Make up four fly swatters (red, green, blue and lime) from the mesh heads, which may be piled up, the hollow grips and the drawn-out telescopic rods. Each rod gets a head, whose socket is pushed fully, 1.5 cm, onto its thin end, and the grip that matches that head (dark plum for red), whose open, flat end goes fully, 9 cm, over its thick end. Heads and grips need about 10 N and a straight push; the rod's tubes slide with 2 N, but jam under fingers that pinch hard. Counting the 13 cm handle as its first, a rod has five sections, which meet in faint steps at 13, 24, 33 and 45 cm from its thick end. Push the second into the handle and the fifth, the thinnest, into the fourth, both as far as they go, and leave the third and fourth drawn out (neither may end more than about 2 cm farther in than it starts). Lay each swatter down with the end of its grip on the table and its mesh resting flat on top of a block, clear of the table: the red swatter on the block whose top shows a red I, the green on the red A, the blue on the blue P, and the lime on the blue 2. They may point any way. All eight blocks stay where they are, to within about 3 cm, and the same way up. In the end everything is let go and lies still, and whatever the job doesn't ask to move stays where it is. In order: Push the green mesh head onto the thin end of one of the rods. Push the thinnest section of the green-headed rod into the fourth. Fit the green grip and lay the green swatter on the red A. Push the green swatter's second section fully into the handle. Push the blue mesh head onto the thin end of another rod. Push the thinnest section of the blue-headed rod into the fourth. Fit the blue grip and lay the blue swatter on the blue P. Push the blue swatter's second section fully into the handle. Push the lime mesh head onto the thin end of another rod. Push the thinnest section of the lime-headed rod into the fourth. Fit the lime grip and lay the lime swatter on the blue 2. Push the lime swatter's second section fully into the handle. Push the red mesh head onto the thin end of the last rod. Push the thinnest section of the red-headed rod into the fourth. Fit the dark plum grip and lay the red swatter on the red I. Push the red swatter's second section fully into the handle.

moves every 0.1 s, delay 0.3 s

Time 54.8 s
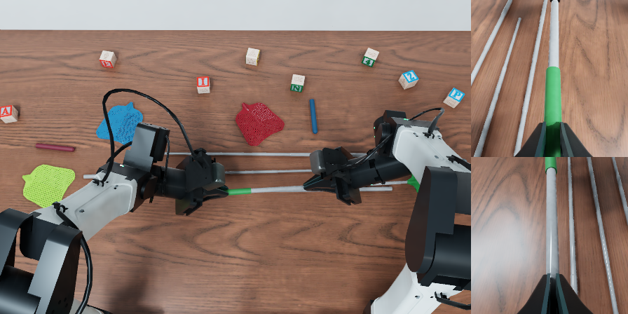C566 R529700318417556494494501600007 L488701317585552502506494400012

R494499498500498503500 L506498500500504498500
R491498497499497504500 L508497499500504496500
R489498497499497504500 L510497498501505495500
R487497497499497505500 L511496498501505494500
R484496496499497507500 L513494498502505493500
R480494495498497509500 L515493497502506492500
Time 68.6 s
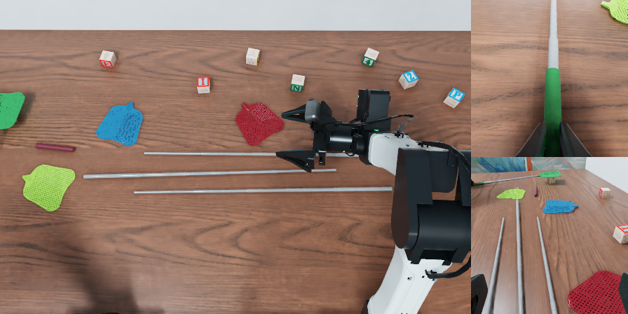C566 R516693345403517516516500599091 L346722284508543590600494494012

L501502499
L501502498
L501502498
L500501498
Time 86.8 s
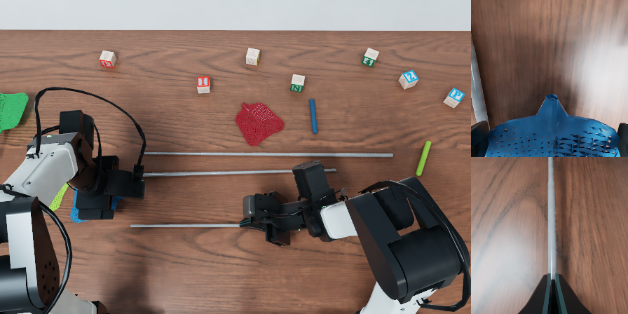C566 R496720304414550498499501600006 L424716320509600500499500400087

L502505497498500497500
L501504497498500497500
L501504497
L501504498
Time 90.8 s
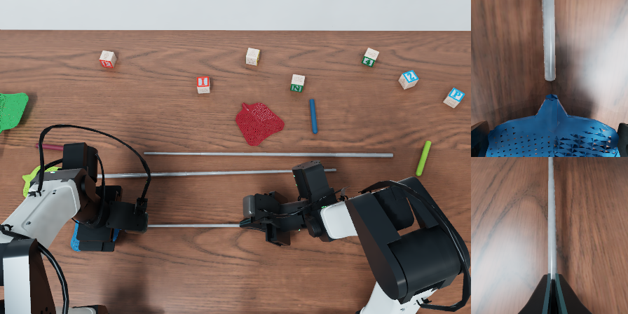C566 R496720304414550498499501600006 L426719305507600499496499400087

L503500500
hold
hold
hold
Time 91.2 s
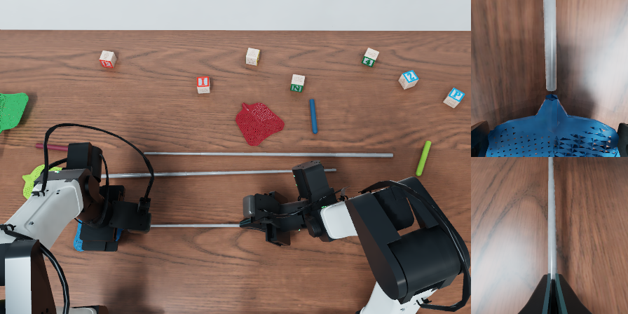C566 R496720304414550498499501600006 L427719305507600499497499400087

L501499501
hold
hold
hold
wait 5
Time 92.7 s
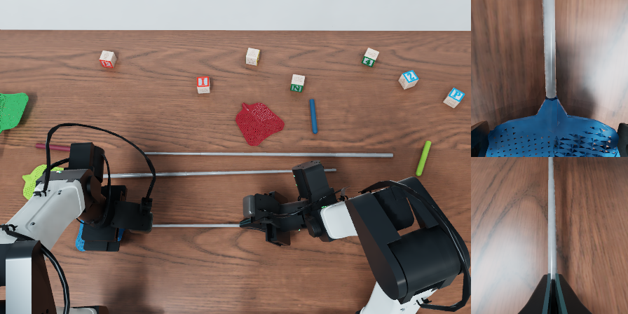C566 R496720304414550498499501600006 L429719305508600499495499400087

L521500500
L532500500500497499490
L541501500500497499490
L544501501500496498490
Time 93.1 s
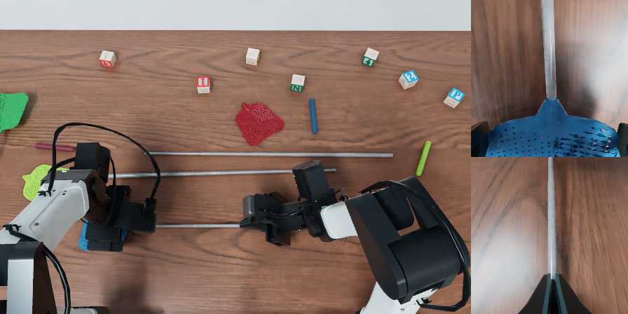C566 R496720304414550498499501600006 L433719305507600499494499400087

L536501501500495498490
L535501502499495498490
L534501503499495498490
L533501504499496498490
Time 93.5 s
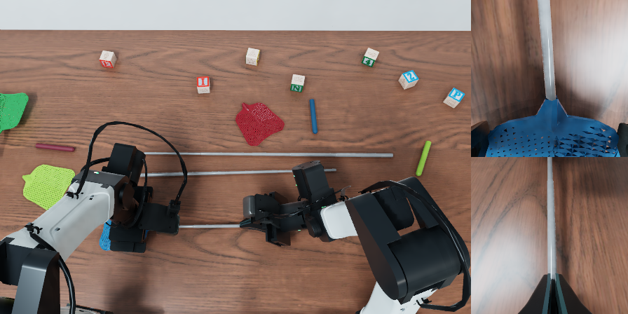C566 R496720304414550498498501600006 L444719304507600500493500400087

L524501503499497498490
L521500504500497497490
L521500505500498496490
L523500505500500495490
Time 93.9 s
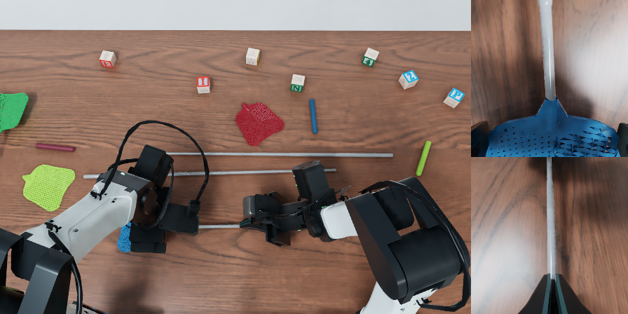C566 R496720304414550498498501600006 L452720304506600500496500400087

L523499505499500494490
L521499505499500494490
L522499505500500494490
L522498506500501494490
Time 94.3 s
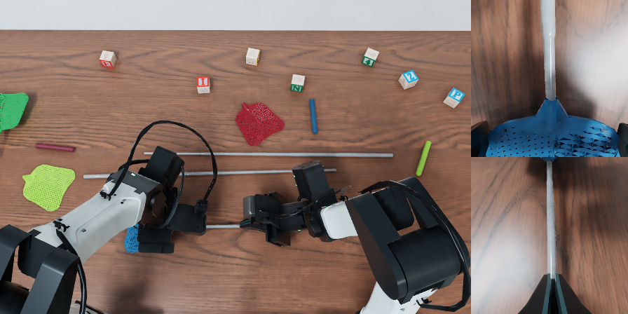C566 R496720304414550498498501600006 L455720304506600500497500400087

L522498506500501493490
L520498506500501494490
L517498506500500494490
L517498506500501494490
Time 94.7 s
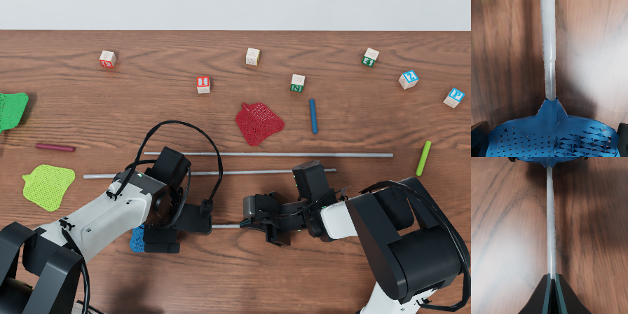C566 R496720304414550498498501600006 L458720304507600500497501400087

L516498506500501494490
L516498506500501494490
L516498506500501494490
L515497505500501494490
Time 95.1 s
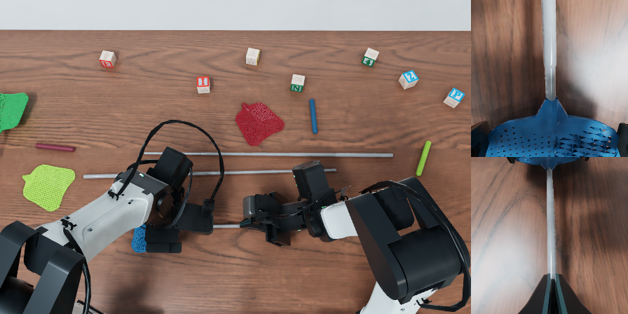C566 R496720304414550498498501600006 L458720304507600501498501400087

L513497503500501494490
L511497502500501495490
L510497502500501496490
L509497501500501496490
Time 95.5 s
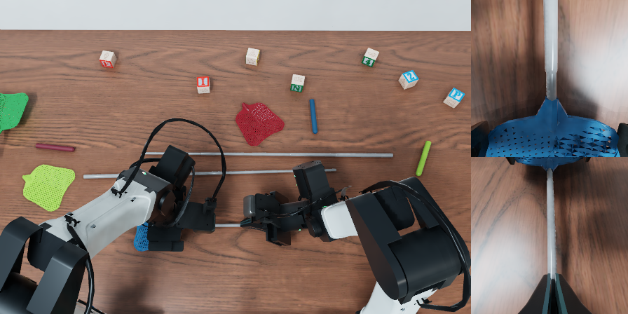C566 R496720304414551499499501600006 L459720305508600500498500400087

R498500499 L508497501500501496490
R498500498 L507497500500501496490
R498500498 L507497500500501496490
R498500498 L507497500500501497490
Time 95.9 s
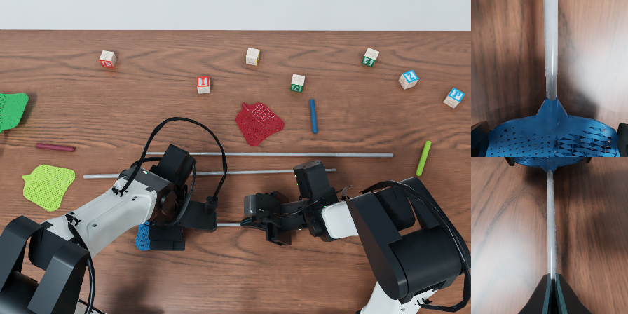C566 R497720305414551499500501600006 L460720306509600500497501400086

R498500498 L507497500500501497490
R498500498 L507497501500501497490
R498500498 L507497501500501497490
R498500498 L507497501500501497490
R498500498 L506497500500501497490
R497500498 L506497500500501497490
R497500498 L506497500500501497490
R498500498 L502497500500500498514
R498501498 L497497500500500500505
R498503498 L495492500
R498506499 L480491498500498506500
R499509498 L477489499501498501495
R500512497 L478487500502498494495
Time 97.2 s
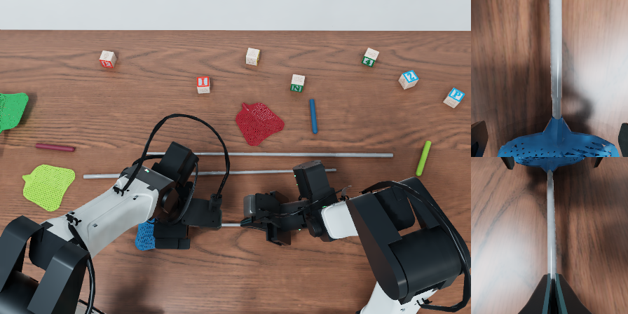C566 R496720305414551499499500600006 L466718306518598500496500400090

R501509496498500500514 L479488499501498489492
R501507496498500500513 L480491494500499487492
R503498497497500500509 L482496490499500486492
R505492497496500499500 L484499487498501485492
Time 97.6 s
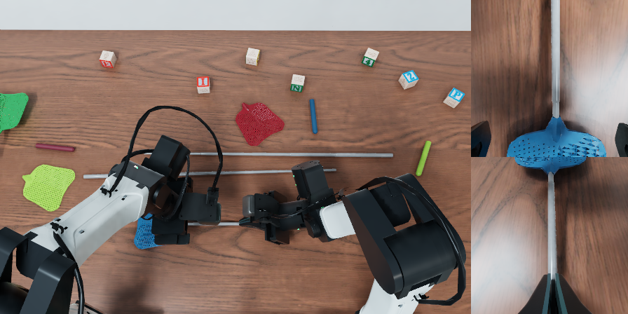C566 R496721306413550500499498600011 L466712308531595501498502400083

R509479506498500500510 L485501486497501486492
R511465520503500501509 L486502485497501487492
R510465526507500503505 L486505485497500491492
R513471531508506503500 L490506485498500490492
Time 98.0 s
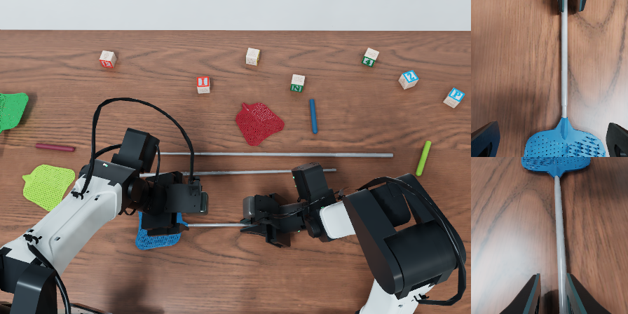C566 R497719303415552496500507600026 L468706309556583501498503400069

R518478531506512502500 L493506486498500487492
R522486530502518500500 L506510486497499490492
R522491531501521500500 L518514485496499495492
R520500521497519499500 L515519483492497501492
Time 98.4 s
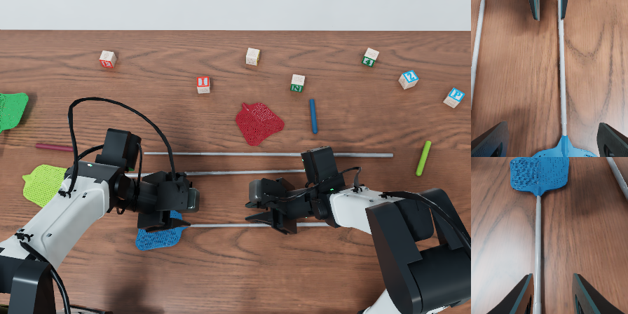C566 R500711311414550503504502600028 L470702309570571501497504400058

R522506515494520498500 L516523481489495503492
R522506516494520498500 L518525485489493504492
R523505518495521498500 L519528485489493505492
R524505519495522498500 L519531487487491506492
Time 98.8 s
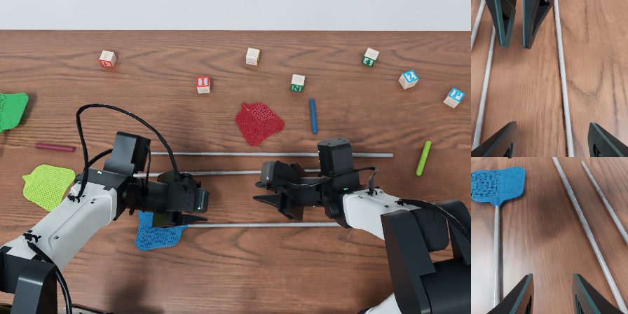C566 R504708319415548520521498598028 L481699309580560500492511401046

R525506519495522498500 L518534489487490507492
R525506519495522498500 L515535491487490508492
R525506520495522498500 L514536494488489508495
R526506520495523498500 L516536498490488509500
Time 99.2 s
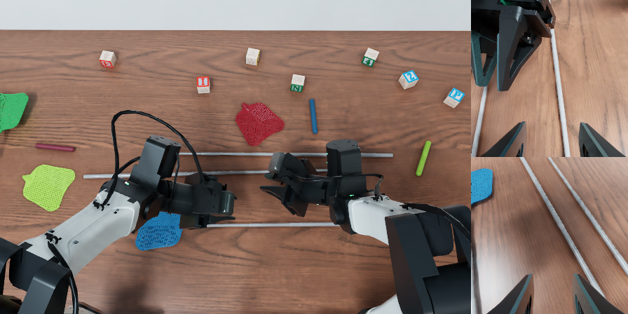C566 R510707326420548536541499591028 L498698307586552496489511401033

R526505519496522498500 L514536500491487509500
R527506520496523498500 L514536503491486510500
R528505521497524498500 L517534508493486509500
R528506520497523498500 L517532511495486509500
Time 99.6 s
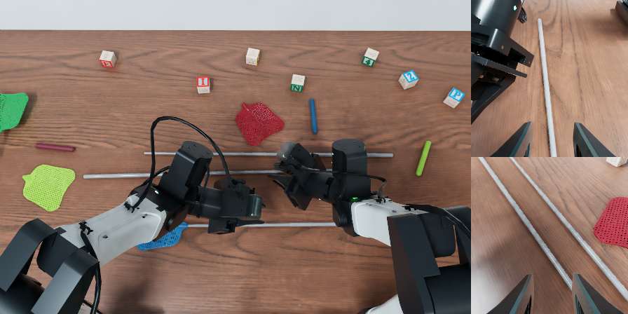C566 R514707331427549547555501584028 L510700304588546491486507401030

R530507522496526498500 L505527516497485509500
R533508525496528498500 L492524518498485510500
R535509527495531498500 L485523519500485511500
R535509529495532498500 L485523519501486511500
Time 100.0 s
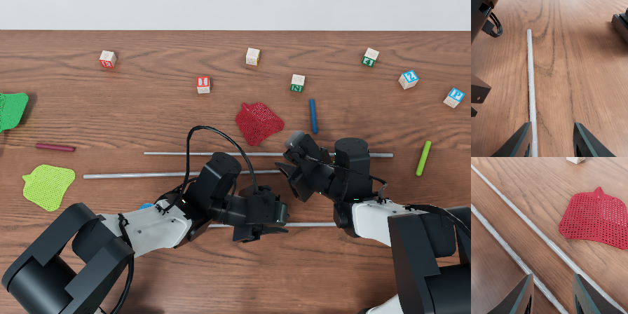C566 R518706338437549560570501572028 L520703301589544488486501401030

R536508532496532498500 L485523518502487510500
R536504536498533498500 L485522518502488510500
R533502534499531498500 L486521516502489509500
R530502530499528498500 L487518512502491508500
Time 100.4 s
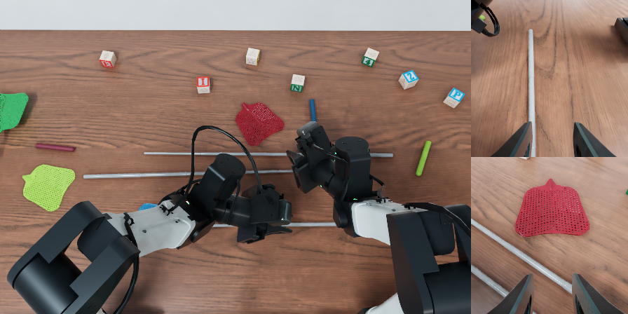C566 R526707345456552573586503550028 L520703301589545490489499401030

R527501525499524498500 L488516510501492507500
R521502518500518498500 L490513508501494506500
R519503514499515498500 L493509506501495504500
R517505512498514498500 L496504503501497502500
